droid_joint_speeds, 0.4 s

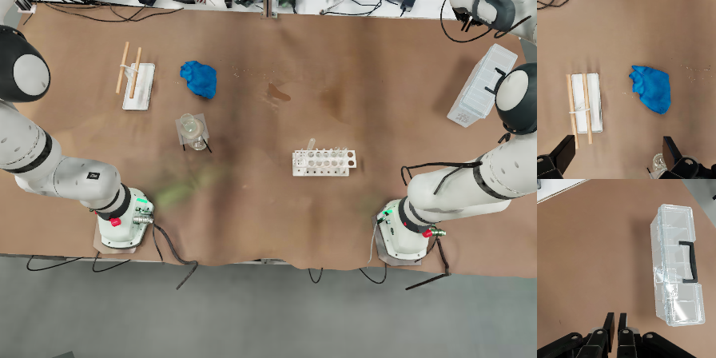R joints -1 -1 -7 -112 -20 120 35, 586 -654 340, 13 -31 -94, -55 -81 20, 10. L joints -6 4 -5 -89 0 95 -7, 581 422 443, 3 -2 -100, -5 -100 2, 88. Camera -227 -6 1080, 32 0 -95, 4 -100 2

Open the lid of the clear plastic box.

[0.00, 0.05, 0.01, -0.33, -0.63, 0.30, 1.10, 1.00, 0.00, 0.00, 0.00, 0.00, 0.00, 0.00, 0.00, 0.00]
